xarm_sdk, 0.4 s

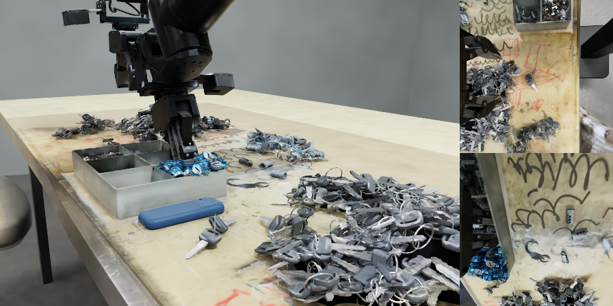R 323 -23 23, 0 -41 -91, -1 -91 41, 15. L 341 282 136, 0 -1 -100, 1 100 -1, 68. Camera 6 -637 226, 54 81 -25, 83 -55 1
right.set_servo_cartesian([323.0, -23.5, 22.6, 155.7, -0.2, -0.5])
right.set_gripper_position(122)
left.set_servo_cartesian([340.6, 281.9, 135.7, -179.5, 0.1, 179.7])
left.set_gripper_position(546)

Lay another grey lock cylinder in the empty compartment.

right.set_servo_cartesian([321.2, -23.7, 26.7, 155.8, -0.1, -0.6])
right.set_gripper_position(114)
left.set_servo_cartesian([340.6, 281.9, 135.6, -179.5, 0.1, 179.7])
left.set_gripper_position(556)
